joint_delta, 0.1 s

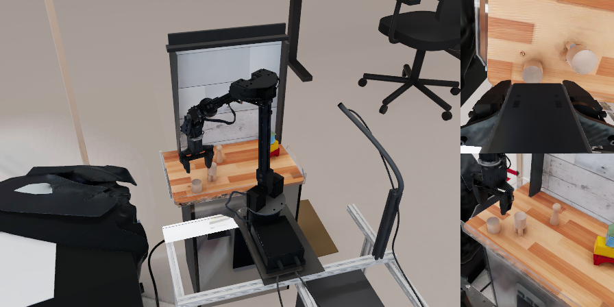R joints 29 2 37 3 51 19, 224 118 85, -1 0 -100, 13 -99 0, 55. Camera -748 310 839, 78 -23 -59, -28 -96 0

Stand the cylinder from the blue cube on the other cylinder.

R511517514500464552501
